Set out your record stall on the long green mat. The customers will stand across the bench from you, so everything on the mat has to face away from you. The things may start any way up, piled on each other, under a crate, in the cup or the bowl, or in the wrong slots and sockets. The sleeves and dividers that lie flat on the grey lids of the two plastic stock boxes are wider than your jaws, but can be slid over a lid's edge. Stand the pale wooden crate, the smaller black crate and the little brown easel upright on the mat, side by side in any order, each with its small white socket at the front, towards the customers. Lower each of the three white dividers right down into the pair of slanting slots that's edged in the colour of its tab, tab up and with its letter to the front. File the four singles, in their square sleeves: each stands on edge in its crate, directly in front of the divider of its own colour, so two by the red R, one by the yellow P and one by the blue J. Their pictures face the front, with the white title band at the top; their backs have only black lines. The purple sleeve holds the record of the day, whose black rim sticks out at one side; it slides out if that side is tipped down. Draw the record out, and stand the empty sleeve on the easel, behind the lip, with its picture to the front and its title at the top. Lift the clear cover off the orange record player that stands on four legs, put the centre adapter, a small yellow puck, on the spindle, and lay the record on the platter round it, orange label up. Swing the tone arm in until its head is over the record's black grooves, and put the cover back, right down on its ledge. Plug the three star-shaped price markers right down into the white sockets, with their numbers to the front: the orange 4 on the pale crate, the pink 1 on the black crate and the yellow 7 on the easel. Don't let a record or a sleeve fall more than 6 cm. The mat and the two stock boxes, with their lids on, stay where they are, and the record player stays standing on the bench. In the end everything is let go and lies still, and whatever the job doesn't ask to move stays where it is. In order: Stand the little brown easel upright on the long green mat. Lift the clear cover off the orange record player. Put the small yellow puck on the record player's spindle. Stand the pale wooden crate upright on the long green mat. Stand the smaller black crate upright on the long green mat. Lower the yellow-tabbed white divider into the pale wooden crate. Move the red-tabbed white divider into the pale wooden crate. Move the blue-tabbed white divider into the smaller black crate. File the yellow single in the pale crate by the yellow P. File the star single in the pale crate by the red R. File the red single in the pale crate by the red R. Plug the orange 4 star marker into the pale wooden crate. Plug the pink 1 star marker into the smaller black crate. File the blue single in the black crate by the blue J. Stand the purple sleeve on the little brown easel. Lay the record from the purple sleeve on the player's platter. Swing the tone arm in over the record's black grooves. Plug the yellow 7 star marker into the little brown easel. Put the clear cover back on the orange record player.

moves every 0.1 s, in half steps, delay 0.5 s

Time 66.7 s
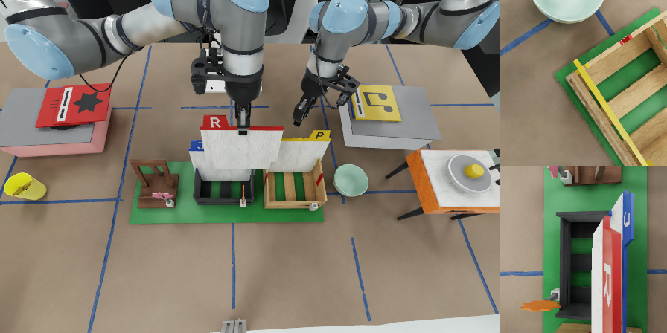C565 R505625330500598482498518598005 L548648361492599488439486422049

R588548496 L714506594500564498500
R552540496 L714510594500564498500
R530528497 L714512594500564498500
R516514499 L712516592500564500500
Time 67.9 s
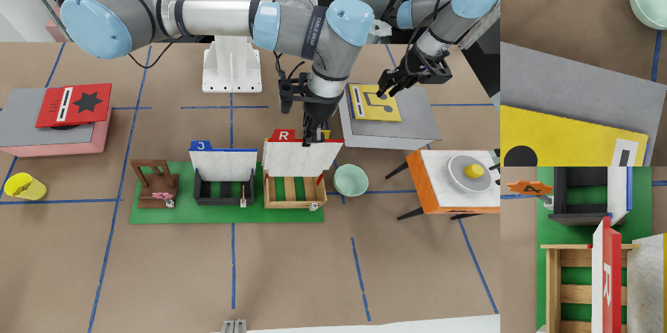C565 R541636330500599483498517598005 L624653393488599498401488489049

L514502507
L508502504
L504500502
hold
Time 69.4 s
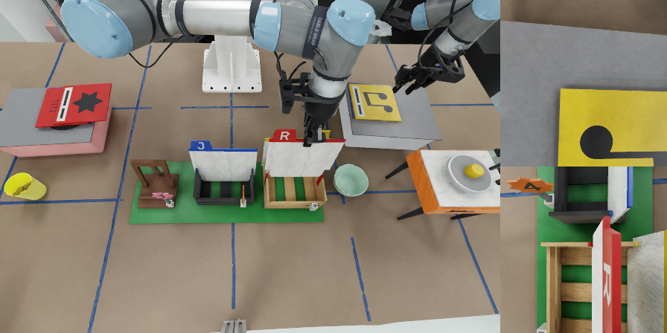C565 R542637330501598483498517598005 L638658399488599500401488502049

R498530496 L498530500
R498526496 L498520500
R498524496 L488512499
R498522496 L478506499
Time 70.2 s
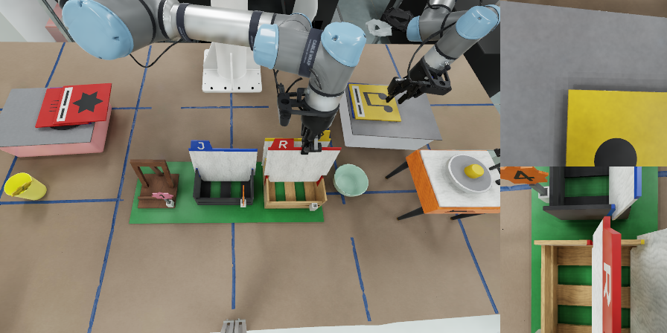C565 R542645328501599483498517599005 L639669399488599500401488502049

R496518498 L422500502
R496514498 L424500500
R498510498 L442498501
R498508500 L460498500
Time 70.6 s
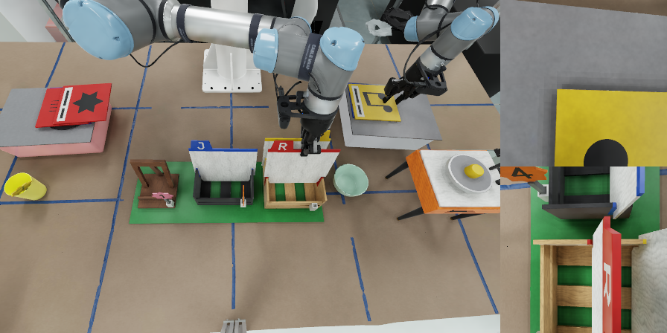C565 R542647328501599483498517599005 L634670399488599500401488502049

R498508500 L476498501
R498506500 L486500499
R498504500 L490500500
L494500500
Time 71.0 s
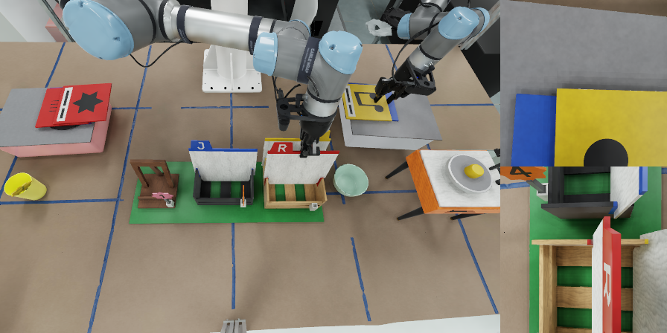C565 R542648328501599483498517599005 L626670399488599500401488502049

hold
hold
hold
hold
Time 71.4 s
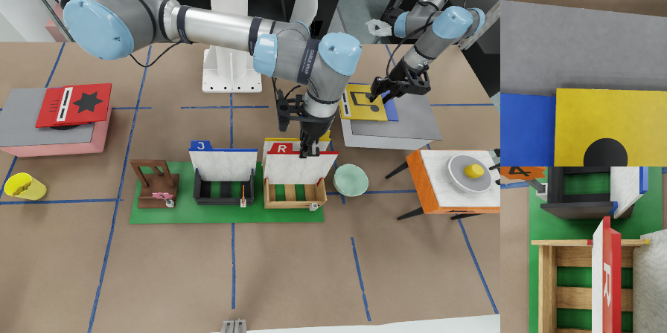C565 R542649328501599483498517599005 L623670399488599500401488502049

hold
R500514496
R500528494
R500542492
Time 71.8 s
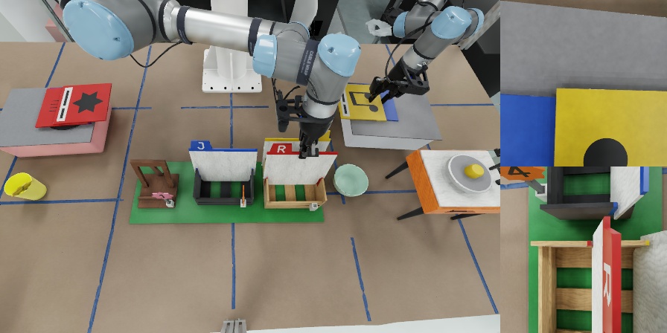C565 R542649328500599483498517599005 L622670399488599500401488502049

R500550490
R500546490
R500538492
R500526494
R502514496
R502508498
hold
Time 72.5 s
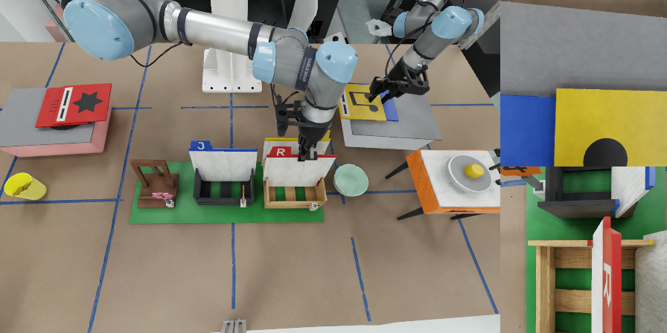C565 R542654327501599484498516599005 L622670399488599500401488502049

hold
hold
hold
hold
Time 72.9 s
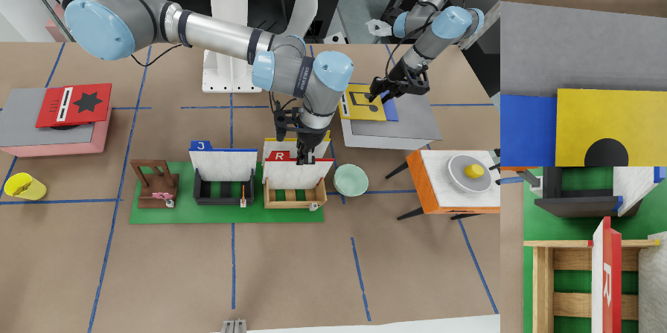C565 R541657326500599484498516599005 L623670399488599500401488502049

R502496500500500500518 L500476500
R502496500500500500518 L502450502
R502496500500500500518 L487416523500500500479
R502496500500500500518 L474388545500502500479
R502474504500500500507 L445368571500502500479
R500452508 L422356592
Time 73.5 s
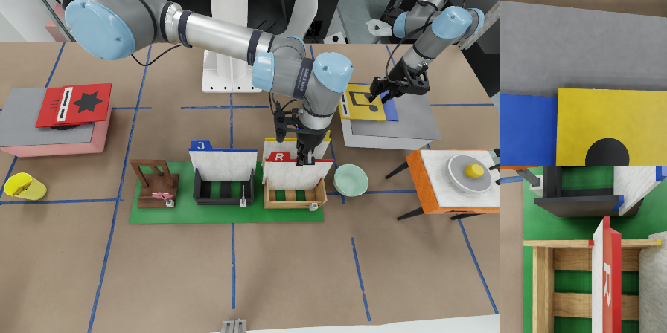C565 R541658326500599484498516599005 L623670399488599500401488502049

R493422522504496504505 L391370593500500500492
R486398531508492506505 L368386588
R457378554517484519505 L369424562
R432368575525476529505 L376458540
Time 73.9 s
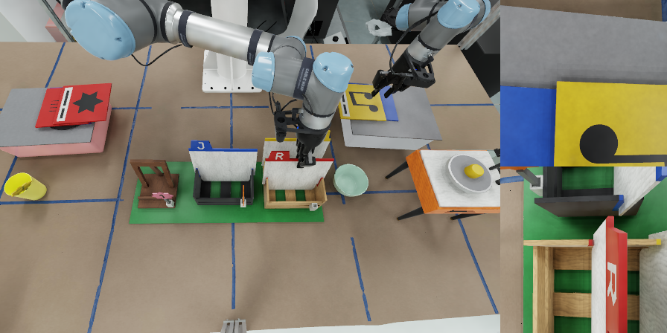C565 R542657326500599484498516599023 L621660402488599500401488502036

R394376591532468538500 L407482522
R365388602538464544500 L432496509
R337410604540462546500 L454502502
R319428604542460546500 L470502501498502498500
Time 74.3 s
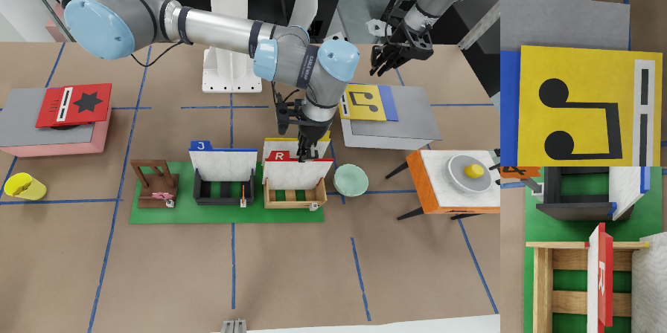C565 R541648329498599486495514599027 L608645413489599500401489502028

R305450601542460548500 L480502499
R295468596542460548500 L484502499
R291484592542460548500 L486502497500500498500
R289494590542460548500 L488502497
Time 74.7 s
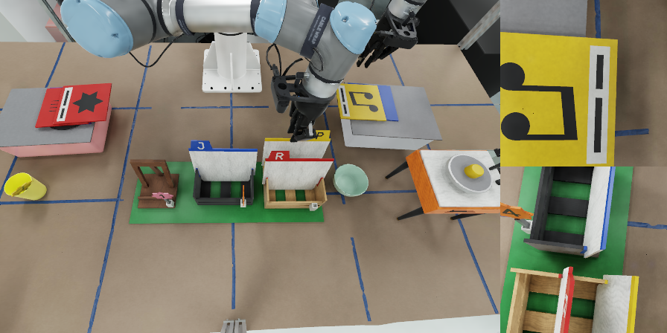C565 R528634340483599498481499598028 L598643416489599500401489502028

R288506588544460548500 L490502498500500498500
R286514584544460548500 L490502498
R286522582544460550500 L490502498500500496500
R286530578542460550500 L490502500
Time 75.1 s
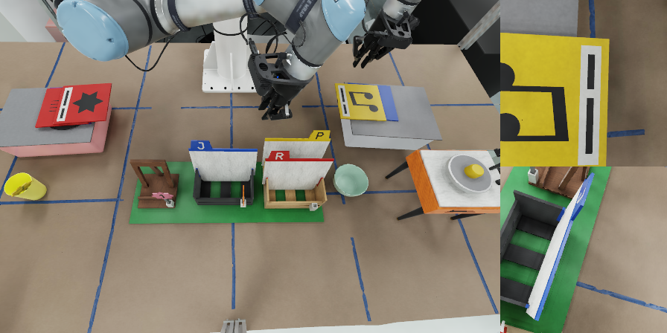C565 R505628352464593510467478592028 L596644416490599500401490503028

R286538574542460550500 L482510495499500484500
R288544572542460550500 L472518491499500472500
R289550568542460548500 L467530484498500452500
R291556566542460548500 L461538478497502434500
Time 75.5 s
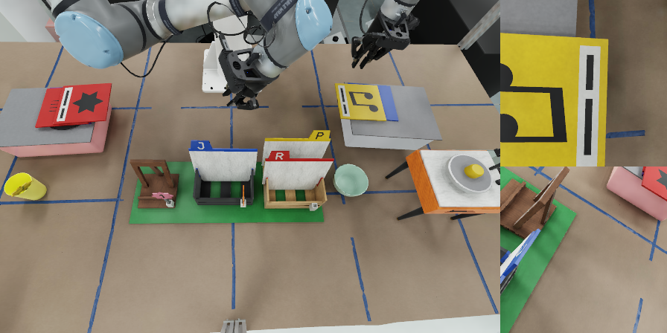C565 R480629363444581517460455580028 L596644415491600500400491502028

R291564562542460548500 L461546474498502416500
R293570560544460550500 L463550470497502402500
R295576556544460550500 L465552468497502392500
R297582552544460550500 L468556464498502380500
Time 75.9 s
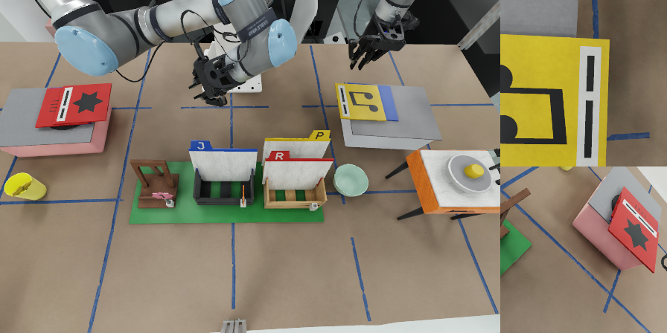C565 R455633372425564519459434563028 L594646414499600500400499502028

R301590549542460550500 L468556462496502372500
R304596545542460550500 L466552460496502366500
R310602541542460548500 L464548460496502366500
R316604539540462548500 L464544460498502368500
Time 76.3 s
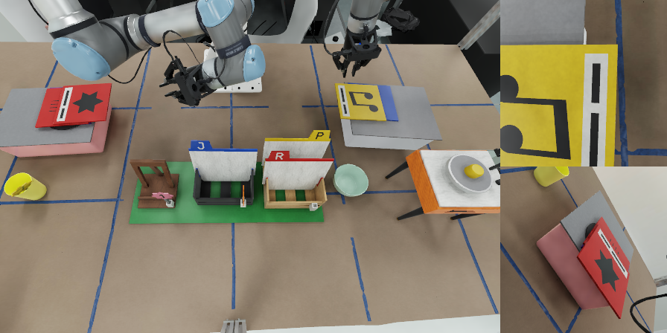C565 R430641379412544515465417544028 L590653411531595499405531502028

R334598534536466542500 L468542462498502378500
R350592529534468538500 L470542463498502384500
R381574522527474531500 L475536469499502404500
R403560517523480525500 L479530475498502422500
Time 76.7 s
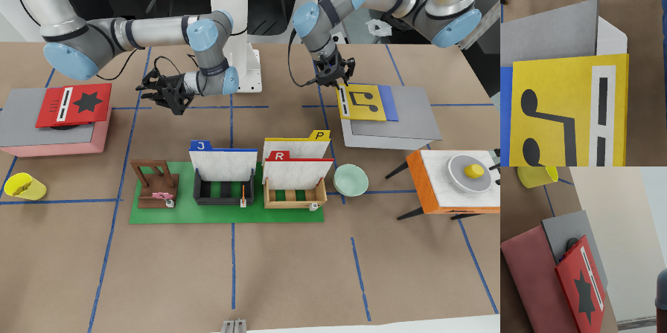C565 R407652385403523505479405523028 L588662407574567499433574501028

R435540511515486517500 L485520483498502448500
R458526506510492510500 L488512491500500468500
R476514503504496506500 L492506496501500484500
R486508501 L494504498500500492500
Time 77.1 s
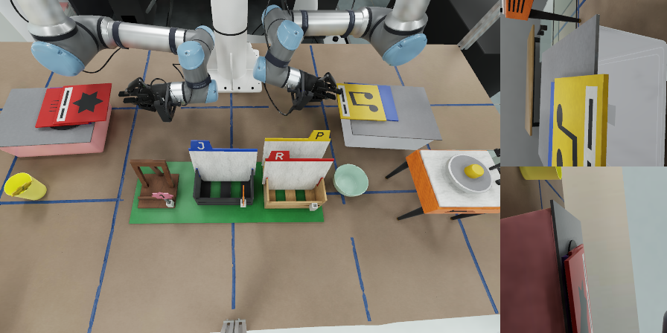C565 R388664389400506493493400507028 L585668402597522498478597500028

R492504502 L496502500
R494502500
R496502500
hold
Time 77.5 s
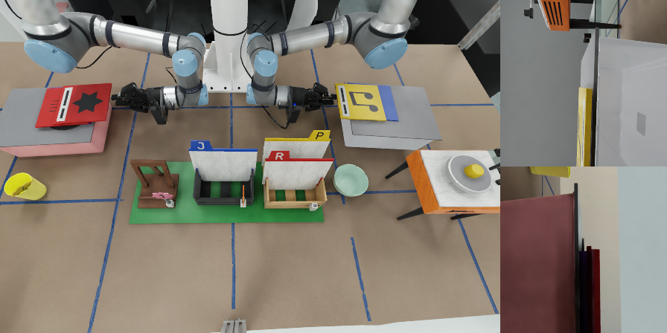C565 R381668390401500488500400500028 L584670400600501498499600500028

hold
hold
hold
hold
